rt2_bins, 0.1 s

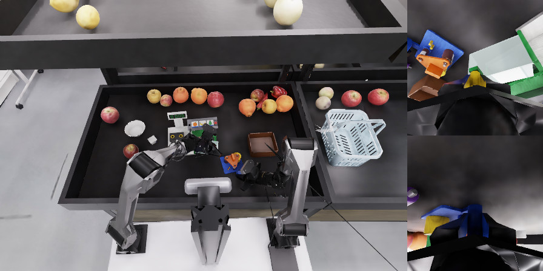R 285 -170 32, 45 61 -65, -80 59 1, 21. L 389 -38 122, 37 -34 -86, 63 78 -3, 16. Camera -160 -4 1084, 54 0 -84, -3 -100 -2

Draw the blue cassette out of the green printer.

0 128 128 128 128 128 128 255 131 127 128 128 127 128 218
